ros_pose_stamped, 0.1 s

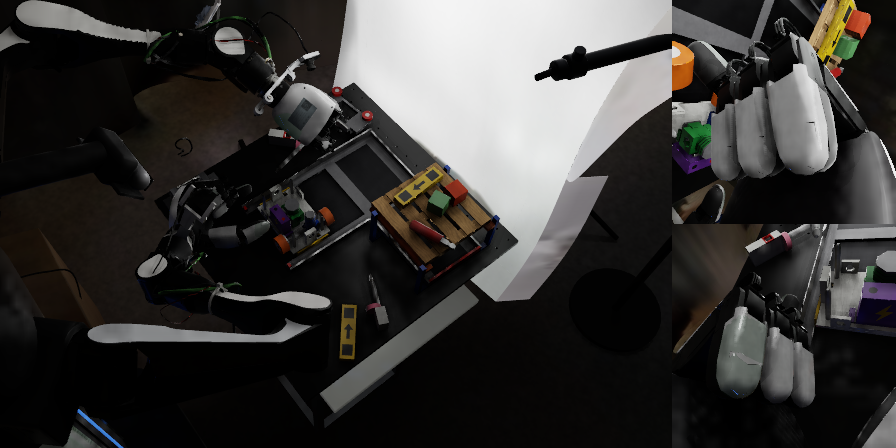R 345 64 77, 81 -39 -44, -30 -92 26, 87, tips 32 127 72, 34 14 80, 23 74 6, 39 72 -7, 54 70 -20. L 527 106 101, -3 4 -100, 17 -98 -5, 32, tips 36 -102 74, 36 -44 77, 19 -74 13, 34 -73 -1, 48 -73 -14. Camera 27 -540 1142, 33 39 -86, 76 -65 0
right_pose: {position: {x: 0.3446, y: 0.0642, z: 0.0771}, orientation: {x: 0.845, y: -0.063, z: 0.495, w: 0.192}}
right_gripper: {position: 0.0867}
right_thumb: {thumb_x: 0.0321, thumb_y: 0.1267, thumb_z: 0.0719}
right_index: {index_x: 0.0341, index_y: 0.0138, index_z: 0.0798}
right_middle: {middle_x: 0.0231, middle_y: 0.0743, middle_z: 0.0058}
right_ring: {ring_x: 0.0387, ring_y: 0.0723, ring_z: -0.0068}
right_little: {little_x: 0.0542, little_y: 0.0704, little_z: -0.0195}
left_pose: {position: {x: 0.5275, y: 0.1059, z: 0.1009}, orientation: {x: -0.996, y: -0.086, z: 0.016, w: 0.021}}
left_gripper: {position: 0.0322}
left_thumb: {thumb_x: 0.0357, thumb_y: -0.1023, thumb_z: 0.0742}
left_index: {index_x: 0.0357, index_y: -0.0439, index_z: 0.0774}
left_middle: {middle_x: 0.0193, middle_y: -0.0736, middle_z: 0.0134}
left_ring: {ring_x: 0.0341, ring_y: -0.0733, ring_z: -0.0005}
left_little: {little_x: 0.0484, little_y: -0.0729, little_z: -0.0144}

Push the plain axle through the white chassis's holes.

right_pose: {position: {x: 0.3449, y: 0.0645, z: 0.0675}, orientation: {x: 0.845, y: -0.061, z: 0.496, w: 0.189}}
right_gripper: {position: 0.0927}
right_thumb: {thumb_x: 0.0322, thumb_y: 0.1266, thumb_z: 0.0719}
right_index: {index_x: 0.0341, index_y: 0.0140, index_z: 0.0798}
left_pose: {position: {x: 0.5470, y: 0.0736, z: 0.0954}, orientation: {x: -0.999, y: -0.039, z: 0.019, w: 0.025}}
left_gripper: {position: 0.0100}
left_thumb: {thumb_x: 0.0356, thumb_y: -0.1024, thumb_z: 0.0743}
left_ring: {ring_x: 0.0340, ring_y: -0.0733, ring_z: -0.0006}
